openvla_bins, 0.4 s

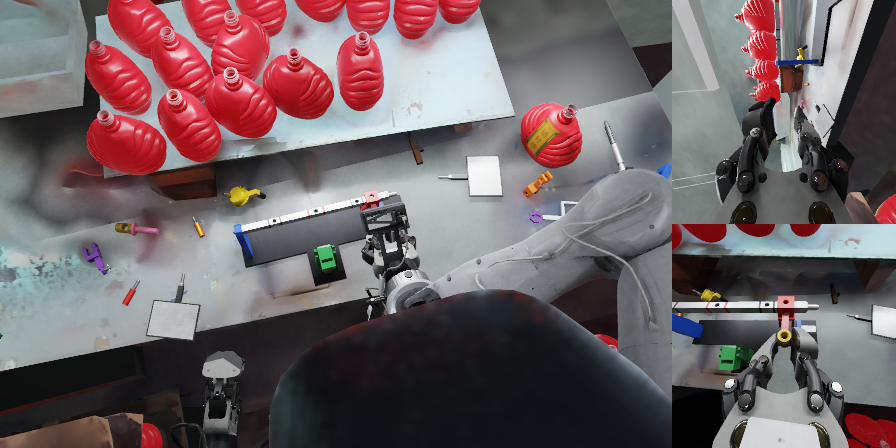R 77 3 963, -23 -64 73, 97 -24 10, 17. L -174 220 866, 0 -88 48, 3 48 88, 23. Camera 1042, 0 -32 -95

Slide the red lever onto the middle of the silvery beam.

129 128 128 130 121 127 0 128 128 128 128 128 128 51
